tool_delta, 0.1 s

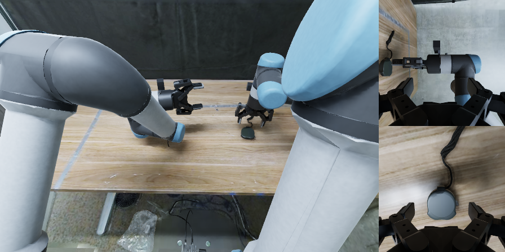R 264 559 546, 0 100 0, 98 0 -22, 85. L 42 403 535, 99 -1 16, -1 -100 0, 85. Camera 621, 0 72 69, 100 1 0

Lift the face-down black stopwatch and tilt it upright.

R498499547500500499501 L500500500500500500501
